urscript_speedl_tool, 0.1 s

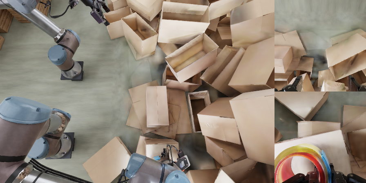R 124 748 -106, 3 100 8, 21 -9 97, 23. L -148 513 587, 49 87 2, -4 0 100, 87. Camera 1047, 0 94 33, 100 0 0

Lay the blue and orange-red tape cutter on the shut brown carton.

speedl(in_tool([-0.001, -0.001, -0.005, 0.00, 0.00, 0.00]), a=5) # right
rq_move(255) # right
speedl(in_tool([0.000, 0.000, 0.000, 0.00, 0.00, 0.00]), a=5) # left
rq_move(2) # left
